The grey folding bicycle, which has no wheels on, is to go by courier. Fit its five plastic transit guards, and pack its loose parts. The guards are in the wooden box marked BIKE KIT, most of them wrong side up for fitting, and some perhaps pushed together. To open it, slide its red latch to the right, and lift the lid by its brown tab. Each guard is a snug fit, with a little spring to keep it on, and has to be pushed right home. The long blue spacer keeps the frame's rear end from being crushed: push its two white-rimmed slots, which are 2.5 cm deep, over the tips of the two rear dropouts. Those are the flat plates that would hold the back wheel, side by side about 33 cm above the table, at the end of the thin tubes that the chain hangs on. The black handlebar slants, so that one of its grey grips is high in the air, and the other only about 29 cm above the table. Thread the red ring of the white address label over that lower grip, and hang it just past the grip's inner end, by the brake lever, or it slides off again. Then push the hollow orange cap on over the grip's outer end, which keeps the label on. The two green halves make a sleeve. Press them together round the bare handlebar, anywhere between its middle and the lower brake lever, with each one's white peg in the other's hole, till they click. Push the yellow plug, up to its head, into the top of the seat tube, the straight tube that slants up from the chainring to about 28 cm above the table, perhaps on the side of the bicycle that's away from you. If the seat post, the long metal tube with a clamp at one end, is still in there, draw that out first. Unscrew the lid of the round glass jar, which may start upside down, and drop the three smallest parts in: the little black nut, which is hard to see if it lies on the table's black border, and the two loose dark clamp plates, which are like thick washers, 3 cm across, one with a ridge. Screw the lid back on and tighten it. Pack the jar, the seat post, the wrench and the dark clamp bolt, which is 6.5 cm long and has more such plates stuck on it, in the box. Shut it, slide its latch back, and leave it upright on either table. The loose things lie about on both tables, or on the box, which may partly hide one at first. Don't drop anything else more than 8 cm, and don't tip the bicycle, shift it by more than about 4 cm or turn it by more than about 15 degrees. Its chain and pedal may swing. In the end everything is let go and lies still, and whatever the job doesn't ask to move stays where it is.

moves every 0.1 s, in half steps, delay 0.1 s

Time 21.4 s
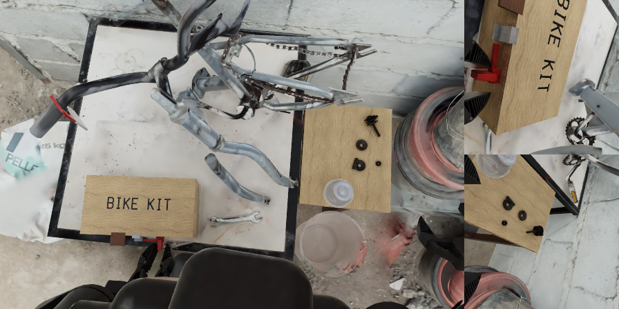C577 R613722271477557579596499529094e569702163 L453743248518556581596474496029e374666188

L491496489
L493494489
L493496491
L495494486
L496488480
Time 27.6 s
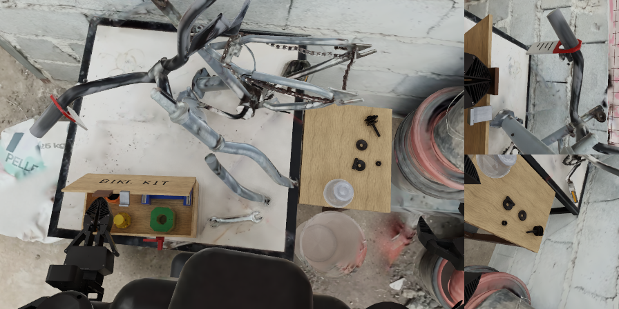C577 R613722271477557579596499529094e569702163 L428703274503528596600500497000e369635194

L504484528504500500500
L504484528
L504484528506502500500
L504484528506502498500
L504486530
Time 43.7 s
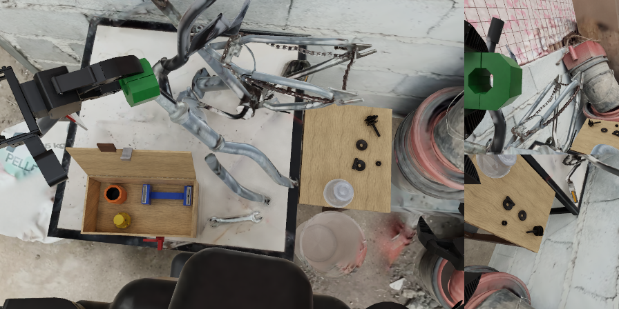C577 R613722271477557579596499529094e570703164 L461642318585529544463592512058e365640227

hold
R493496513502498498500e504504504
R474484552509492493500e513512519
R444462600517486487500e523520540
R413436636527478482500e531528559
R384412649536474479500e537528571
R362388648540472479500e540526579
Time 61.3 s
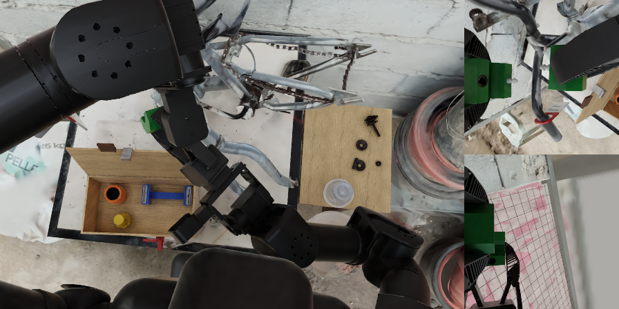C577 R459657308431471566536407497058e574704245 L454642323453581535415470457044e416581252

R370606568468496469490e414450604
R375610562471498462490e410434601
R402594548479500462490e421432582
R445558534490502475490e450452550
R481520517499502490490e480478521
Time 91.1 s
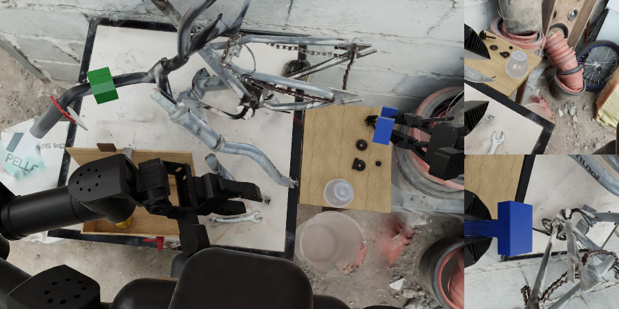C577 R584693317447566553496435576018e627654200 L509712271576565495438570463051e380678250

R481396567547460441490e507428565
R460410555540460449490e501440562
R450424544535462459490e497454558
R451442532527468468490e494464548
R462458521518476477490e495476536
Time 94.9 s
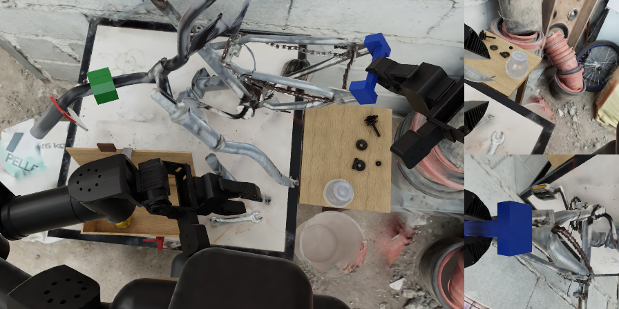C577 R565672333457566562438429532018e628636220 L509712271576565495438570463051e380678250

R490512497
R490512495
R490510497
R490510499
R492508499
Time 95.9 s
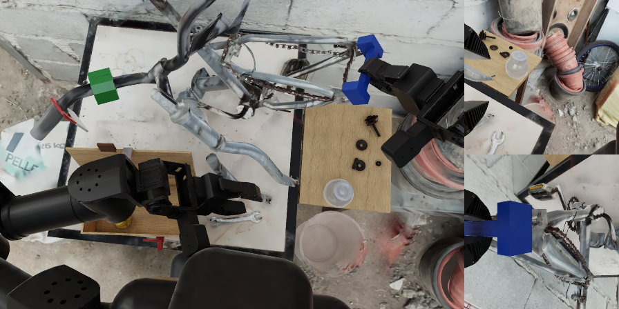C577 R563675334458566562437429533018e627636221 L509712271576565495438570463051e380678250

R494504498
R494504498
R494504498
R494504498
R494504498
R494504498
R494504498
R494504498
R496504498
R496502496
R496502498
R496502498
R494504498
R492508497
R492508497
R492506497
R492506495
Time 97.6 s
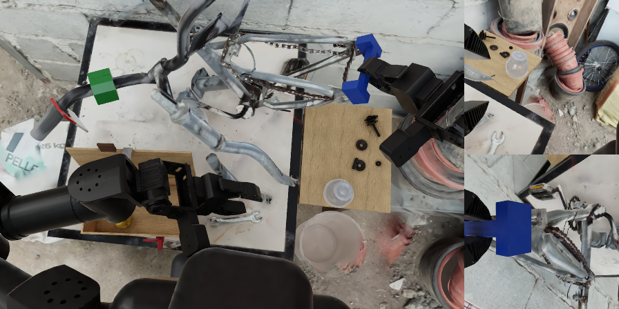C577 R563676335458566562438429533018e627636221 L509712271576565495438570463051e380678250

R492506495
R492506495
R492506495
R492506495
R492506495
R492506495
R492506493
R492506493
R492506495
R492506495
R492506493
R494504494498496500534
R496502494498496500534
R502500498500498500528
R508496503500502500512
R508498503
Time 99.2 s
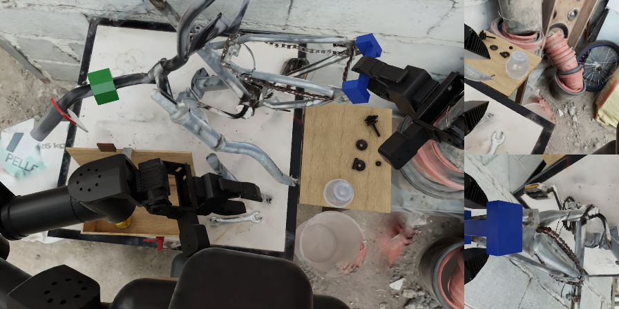C577 R561676333456566560437429531049e627636222 L509712271576565495438570463051e380678250

R508498503
R508496503
R508496505
R506498502
R504498502
hold
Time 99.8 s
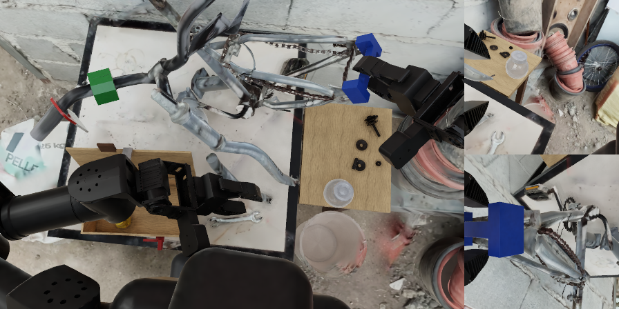C577 R562676334456567561437429532050e627636222 L509712271576565495438570463051e379677250

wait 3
L500502496498500498500e498496498
L499504488494498498500e492490497
L496508480488496495500e486480495
L494508471483496493500e483470493
L491512467479492492500e479462490
L484514471475484492500e473454484
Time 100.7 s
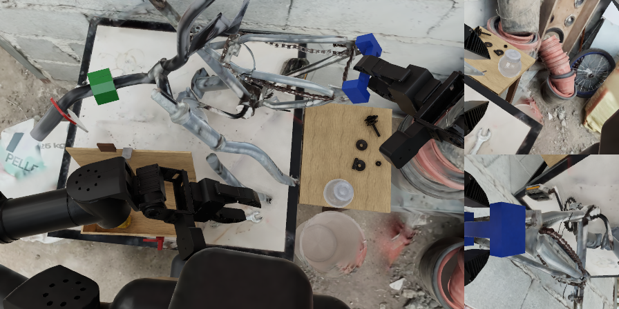C577 R562676334456567561437429532050e627636222 L508713266580559491445568452051e376672248

L476514476471476490500e470448476
L469514490469468490500e470446468
L462516503467458491500e471446462
L452518520467450491500e472448454
L441520531469442490500e474450444
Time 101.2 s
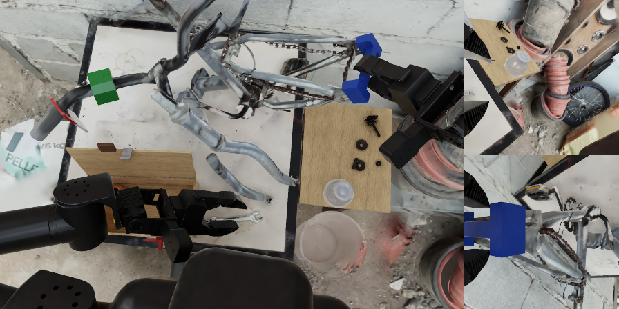C577 R562676334456567561437429532050e627636222 L500716266587548505475554420051e369659239

L428522543471436492500e479452436
L416526544470432494500e483456432
L406530545474430496500e488464429
L402528542478430496500e492474425
L403524536482434497500e496482427
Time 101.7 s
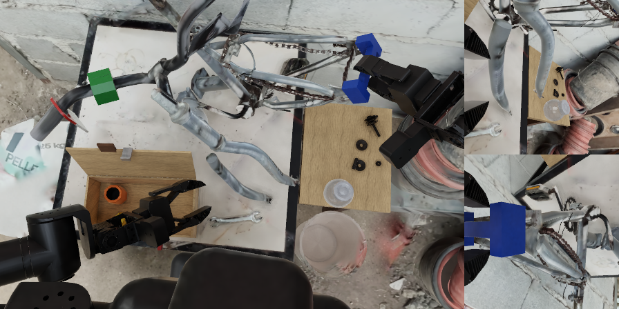C577 R562676334456567561437429532050e627636222 L477723279573549547535533412051e365649223

L406524523484440499500e499486434
L415524513486446499500e502490444
L431520505488456499500e504496454
L452516498490468499500e505498466
L474508498494482500500e504498480
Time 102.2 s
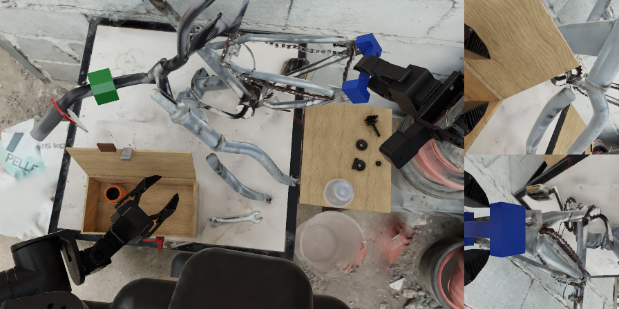C577 R562676334456567561437429532050e627636222 L457728283547555569571523433051e365646210

L492502497e501498492
hold
hold
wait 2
L484504503498490498500e501500490
L445516508492464493500e504502472
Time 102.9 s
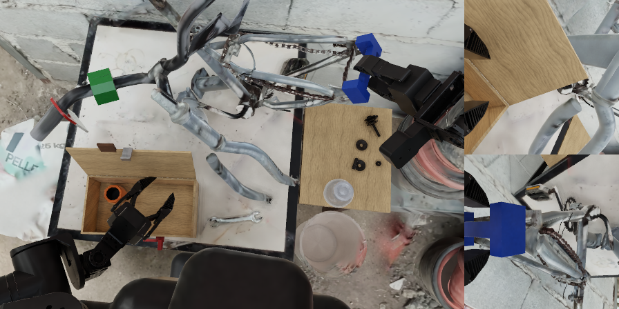C577 R562676334456567561437429532050e627636222 L455729283543556571575522437051e365646205

L397534504485436491500e510508455
L367554486479418490500e515514441
L363564461477414492500e517520439
L386562445476426494500e518522449
L431542454484452495500e513516467
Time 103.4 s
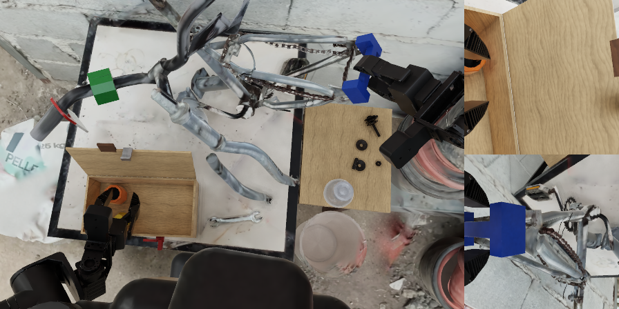C577 R562676334456567561437429532050e627636222 L424742277495568573600509497051e368649195

L475516480494482498500e505508486
L496504498
hold
hold
hold
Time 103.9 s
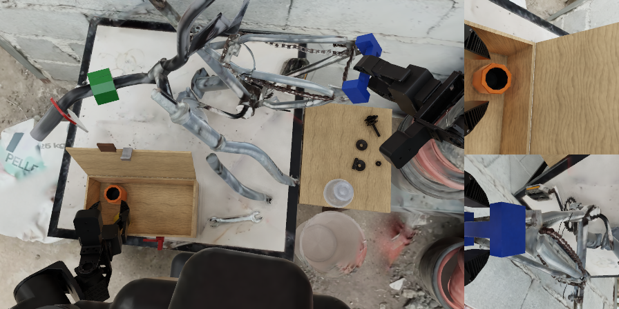C577 R562676334456567561437429532050e627636222 L421744275491570570600508505051e369651193

hold
L497508508
L495514514
L497516516500500502506
L497516516500500502506
L499516518
L499518516
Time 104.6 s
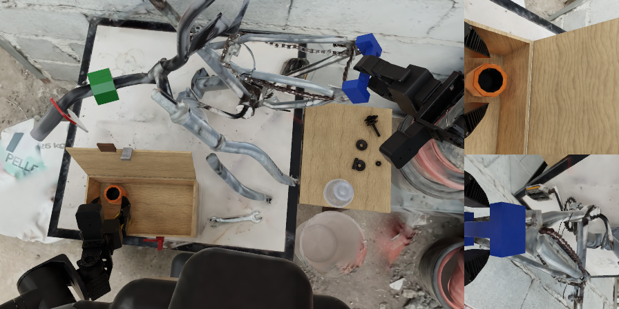C577 R562676334456567561437429532050e627636222 L420747278490571570599509505057e368654197

L499516518e491512535
L499516518e491510537
L499516516
L499518516
L499510510502500500460
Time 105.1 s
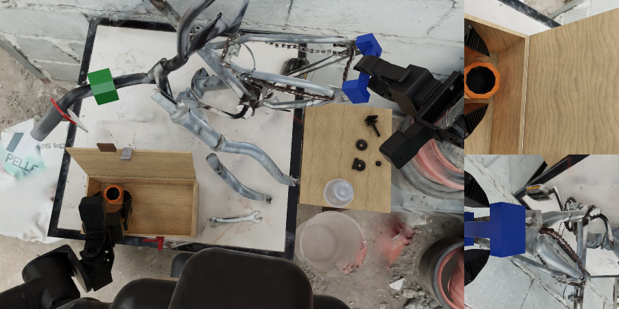C577 R562676334456567561437429532050e627636222 L419752283490570570599509505057e367657203

L500502504502500500460
L500502498500500500460
L498502498500500500460
L498502498500500500460
L498502500498500500460
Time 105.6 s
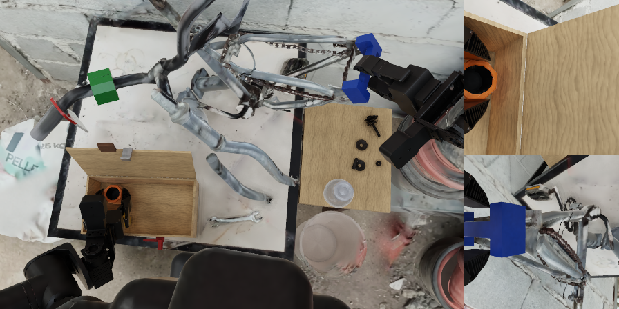C577 R562676334456567561437429532050e627636222 L419752284490570571599509505047e367658204

L500490498
L500478498
L502470500
L502468500
L502468500
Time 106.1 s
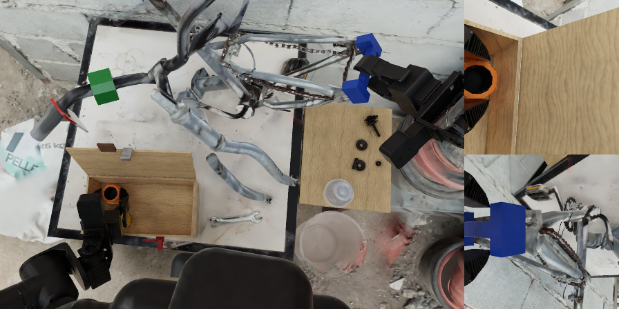C577 R562676334456567561437429532050e627636222 L419747283489570570599510505047e367655201

L502470500
L502470502
L502468502
L502468502
L502468500
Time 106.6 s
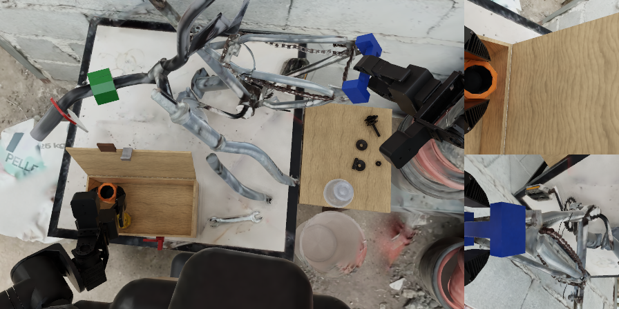C577 R562676334456567561437429532050e627636222 L419740283489570570599509506047e368650195

L502468500e503474488
L502468502e503474488
L502468502
L502468500
L502468500
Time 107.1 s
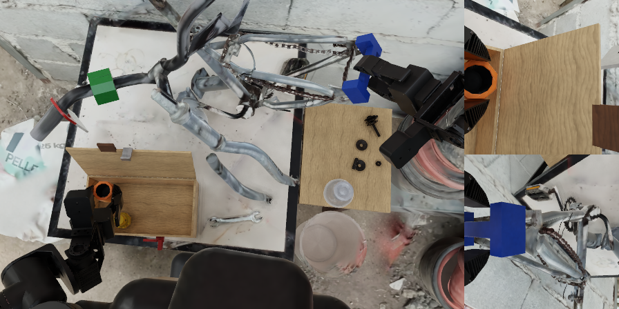C577 R562676334456567561437429532050e627636222 L419733283489570570599509506047e369646191

L502468500
L502468502
L502468502
L502480502e502480496
L502492502e498488504
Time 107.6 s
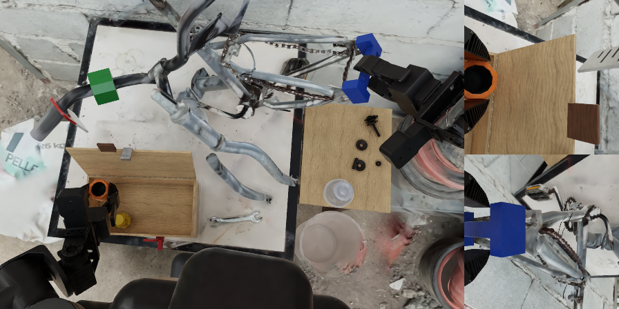C577 R562676334456567561437429532050e627636222 L418726283489570570599509506047e371642187

hold
hold
hold
hold
hold
L500498500502502500490e502494496
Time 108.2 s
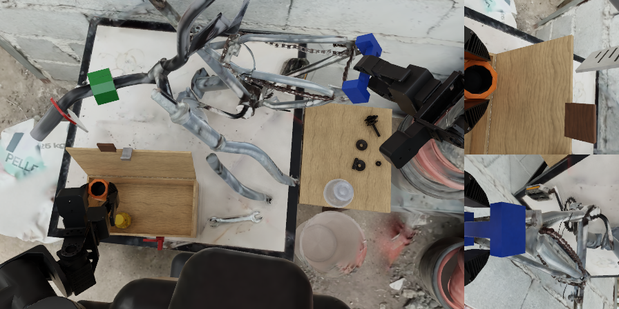C577 R562676334456567561437429532050e627636222 L419726283490570570599509506047e371640187

L492496503502506502490e504486494
L477496506500508506490e507474492
L465492509499512512490e507462492
L457490509499518514490e511448493
L449488508499522518490e514436495
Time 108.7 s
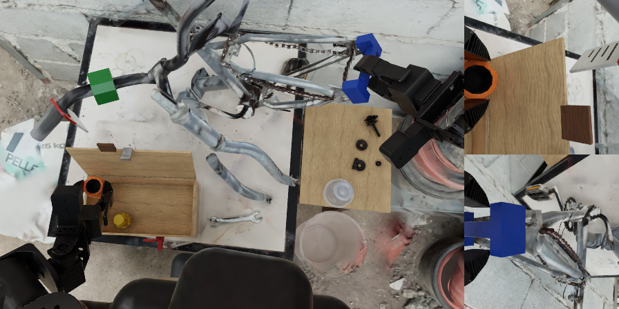C577 R562676334456567561437429532050e627636222 L415724285494570571599514495047e373633187

L441486505494524522490e516430499
L442482501490528523490e520422506
L442478499488530525490e523418512
L444478498484532527490e527416520
L448478496480534527490e528418528
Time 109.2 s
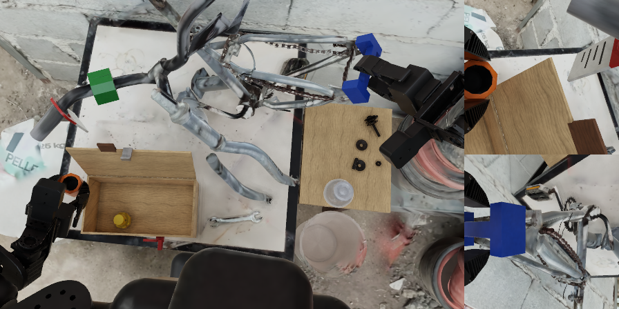C577 R562676334456567561437429532050e627636222 L402720285499576565589530467047e378614189

L452476494478534526490e532420533
L458476493476532526490e533426537
L466478493476528524490e533434539
L474478494478526520490e531444539
L480482494481522517490e528454532
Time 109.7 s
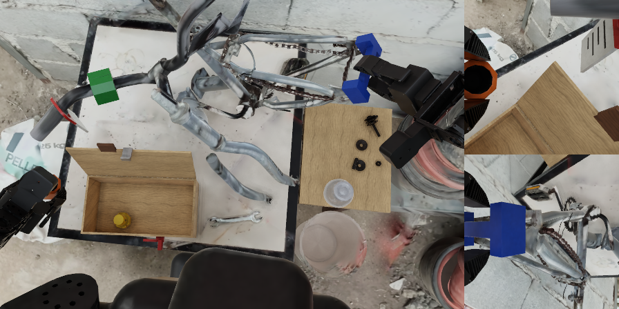C577 R562676334456567561437429532050e627636222 L394714283499588548569535437047e385598197

L484486497487516513490e522468526
L490492499491510507490e513480515
L492496499e506492506
L494498500
L494500498
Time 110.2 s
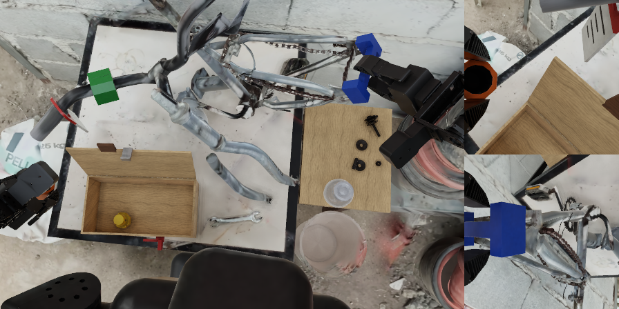C577 R562676334456567561437429532050e627636222 L393713283498591542562534430047e388592201

L494500500
L494498500
L496500498
hold
L498502498498500502490e500500502
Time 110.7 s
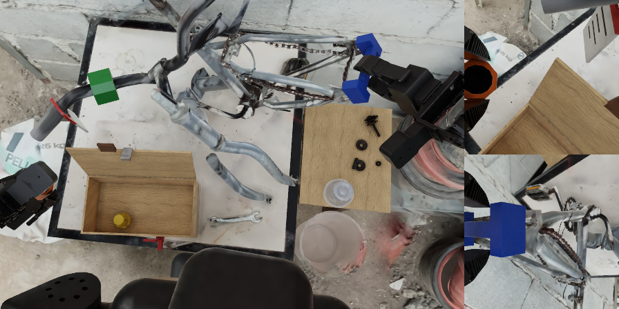C577 R562676334456567561437429532050e627636222 L392713283497591542562534430048e388592202

L494506496492506505490e499498514
L490510495483516509490e496496528
L482512497477520512490e493496544
L474510498471524518490e492496556
L470506502466526521490e491498565
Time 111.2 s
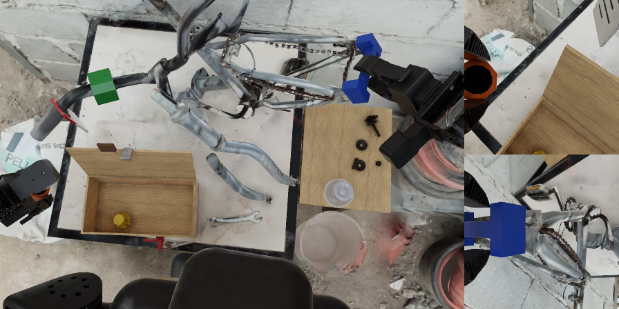C577 R562676334456567561437429532050e627636222 L387715280492596526549526417047e387592210

L467500509464524523490e490504573
L466492519464522523490e490508577
L469484532468518524490e492514580
L475476540470512524490e492520580
L486472545472506520490e490526577
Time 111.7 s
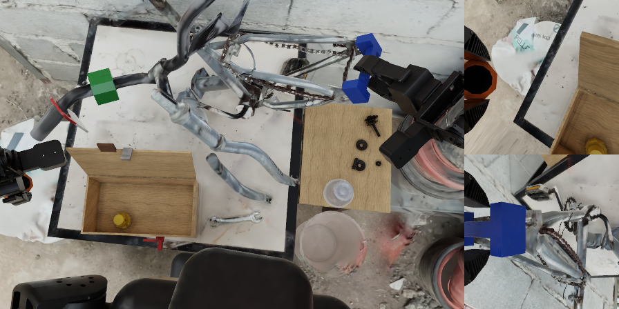C577 R562676334456567561437429532050e627636222 L378712284473596495530504405048e385594228

L500468548479500516490e490532571
L510468547483494513490e491536565
L523470544487488507490e491538560
L531474539490484501490e492538552
L536476531492482497490e493538544
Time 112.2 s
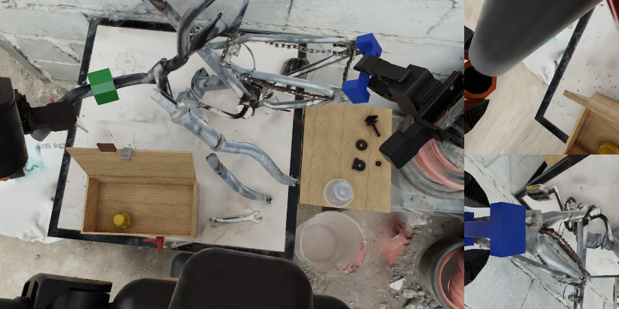C577 R562676334456567561437429532050e627636222 L381703294464591477538492408048e383602244

L536480525496480496490e493536536
L537484519496480494490e494532530
L533488513496482494490e494528524
L523494508498486494490e495522516
L516498505500492496490e496512506
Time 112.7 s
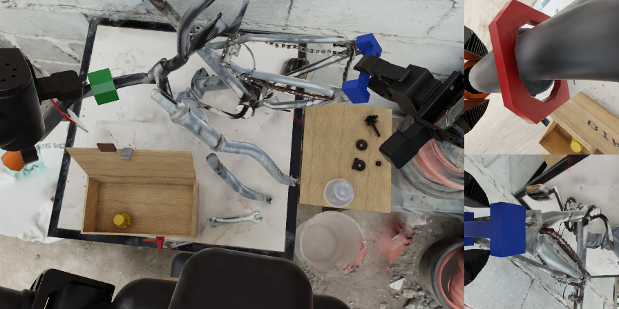C577 R562676334456567561437429532050e627636222 L389699298473591468553486416048e381609251

L506498502e498504502
hold
hold
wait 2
L504498504
L507496509
